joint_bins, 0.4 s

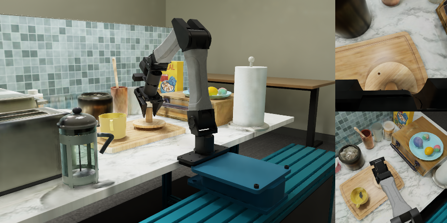R joints -15 100 69 -29 0 0, 378 -102 79, 49 -14 -86, -26 -96 1, 48. Camera -583 774 347, 68 -70 -19, -72 -70 0

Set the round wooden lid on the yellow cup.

127 128 129 128 127 128 90
